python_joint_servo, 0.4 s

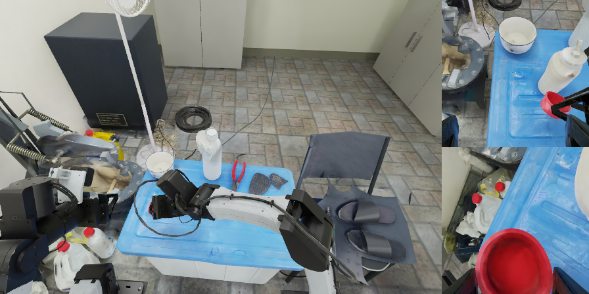R joints 65 114 87 -18 -4 46, 220 187 130, 24 67 -70, 43 -72 -54, 53. L joints 6 30 62 -69 9 1, 160 298 286, 81 -8 -59, -4 -100 8, 76. Camera -126 -17 791, 69 2 -72, 5 -100 2
right.servo_j([1.131, 1.984, 1.522, -0.320, -0.071, 0.796])
right.gripper.move(0.053)
left.servo_j([0.103, 0.523, 1.089, -1.202, 0.164, 0.016])
left.gripper.move(0.076)

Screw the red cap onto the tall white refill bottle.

right.servo_j([1.013, 1.756, 1.348, -0.128, -0.400, 0.949])
right.gripper.move(0.013)
left.servo_j([-0.072, 0.355, 0.848, -0.876, 0.250, -0.013])
